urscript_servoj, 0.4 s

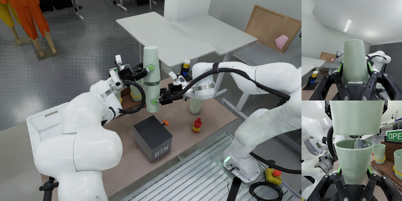R joints 8 -27 21 -154 126 126 -114, 405 -43 275, 38 92 -12, 86 -40 -31, 77. L joints -14 10 -12 -112 -114 86 105, 456 -82 454, -25 -87 42, -86 40 31, 79. Camera -182 337 982, 59 -38 -72, -54 -84 1
servoj([0.1401, -0.4708, 0.3597, -2.6920, 2.1958, 2.2051, -1.9933]) # right
rq_move(19) # right
servoj([-0.2523, 0.1774, -0.2067, -1.9474, -1.9885, 1.5074, 1.8379]) # left
rq_move(14) # left

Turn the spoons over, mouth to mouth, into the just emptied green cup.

servoj([0.1390, -0.4699, 0.3606, -2.6914, 2.1958, 2.2052, -1.9939]) # right
rq_move(142) # right
servoj([-0.2511, 0.1866, -0.2053, -1.9861, -2.0182, 1.4672, 1.8795]) # left
rq_move(137) # left
